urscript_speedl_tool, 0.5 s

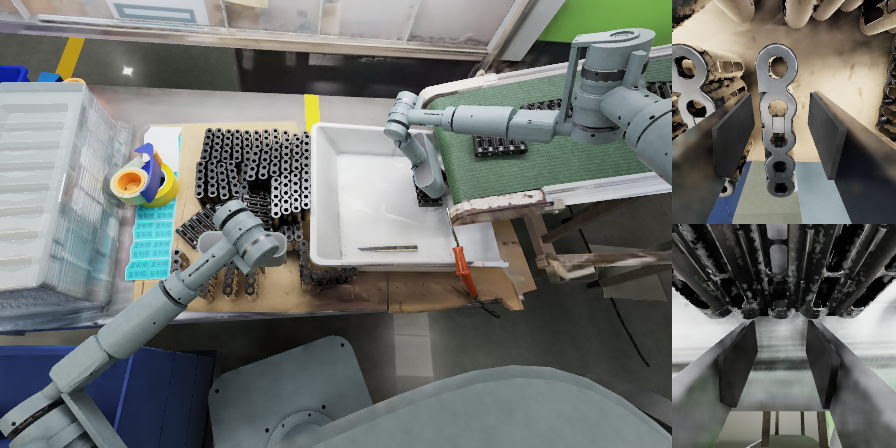R 416 750 490, 70 71 4, -7 0 100, 40. L -100 744 221, 0 100 5, 100 0 4, 44. Base. Head -21 67. Camera 792, 12 90 42, 99 -13 0

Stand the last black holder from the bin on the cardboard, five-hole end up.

speedl(in_tool([0.005, 0.001, 0.003, 0.00, -0.02, -0.01]), a=5) # right
rq_move(139) # right
speedl(in_tool([0.001, 0.001, -0.002, 0.00, 0.00, 0.00]), a=5) # left
rq_move(127) # left
set_base([0.000, 0.000, 0.000])
set_head([0.00, 0.00])
